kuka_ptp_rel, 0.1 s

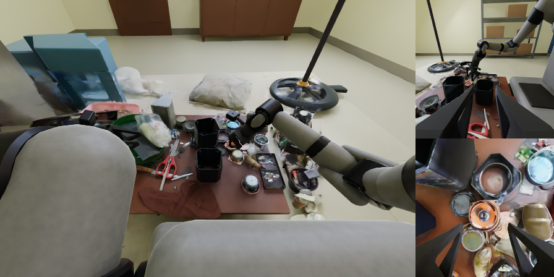R joints -27 26 -34 -103 24 73 -15, 552 -71 65, 30 29 -91, 69 -72 0, 75. L joints -20 87 -50 -95 89 -47 -92, 396 275 237, 12 -99 8, -99 -12 -1, 36. Torso joints 21. Base. Camera 66 62 578, 70 0 -72, 0 -100 1

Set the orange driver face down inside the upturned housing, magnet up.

R: PTP_REL {A1 -0.66, A2 0.00, A3 -1.01, A4 0.91, A5 -0.58, A6 -1.02, A7 -1.15}
R: GRIP(75.7)
L: GRIP(36.3)
